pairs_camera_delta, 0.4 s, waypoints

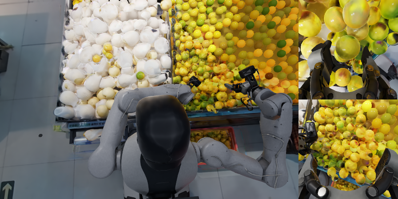R 459 -110 919, -35 -54 76, 90 -43 10, 121. L 255 -29 1149, 30 -1 96, 71 67 -21, 54. Camera 1172, -1 -29 -96

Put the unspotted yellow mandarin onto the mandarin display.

L: position x=-3 y=+0 z=-9 rotation rx=+0.1 ry=-0.1 rz=+0.0 grip=+2
